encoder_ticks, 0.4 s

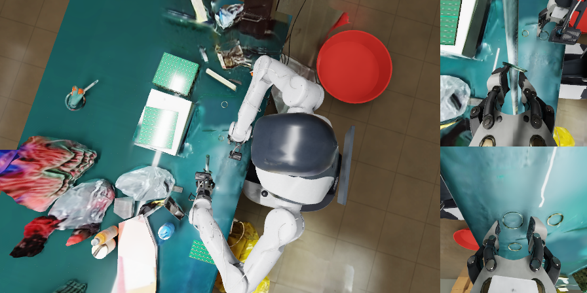R joints -50 -51 4 -110 -57 -7 70, 201 -77 14, 1 14 -99, 100 -9 0, 60. L joints 25 -26 4 -104 47 -33 -4, 327 135 162, 6 -74 -67, -100 -8 0, 17. Camera 263 71 1505, 2 -7 -100, -99 -17 0
1483,1468,2088,797,1397,1974,2843,60,2329,1755,2092,868,2587,1668,2006,17

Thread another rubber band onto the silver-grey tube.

1496,1470,2069,799,1402,1983,2832,50,2329,1755,2092,868,2587,1668,2006,0
